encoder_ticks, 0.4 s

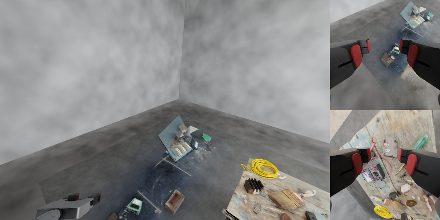R joints 135 -49 125 66 -7 -106 -77, 309 -972 97, 11 -29 -95, -34 89 -31, 106. L joints -82 -95 102 -102 20 50 -19, 702 437 -8, 74 4 -67, 2 -100 -3, 106. Torso joints 542. Base. Camera 121 1 824, 92 -2 -40, 0 -100 3
3584,1489,3471,2797,1965,846,1176,106,1111,972,3214,887,2279,2613,1828,106,542,0,0,2048

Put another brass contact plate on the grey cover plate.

3544,1452,3484,2912,1951,807,1180,106,1111,972,3214,887,2279,2613,1828,106,542,0,0,2048
